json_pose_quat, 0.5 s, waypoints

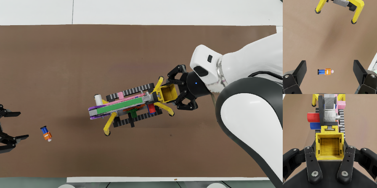R 521 -92 249, -13 53 -84, 97 25 1, 57. L 416 390 261, 2 -33 -94, -85 -50 16, 83. Camera 462 0 748, 11 0 -99, 0 -100 0
{"right": {"position": [0.521, -0.092, 0.249], "rotation": [0.223, -0.585, -0.759, -0.179], "gripper": 0.057}, "left": {"position": [0.416, 0.390, 0.261], "rotation": [0.141, 0.862, -0.479, 0.090], "gripper": 0.083}}

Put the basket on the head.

{"right": {"position": [0.522, -0.092, 0.246], "rotation": [0.223, -0.584, -0.760, -0.178], "gripper": 0.017}, "left": {"position": [0.416, 0.392, 0.259], "rotation": [0.141, 0.877, -0.453, 0.081]}}
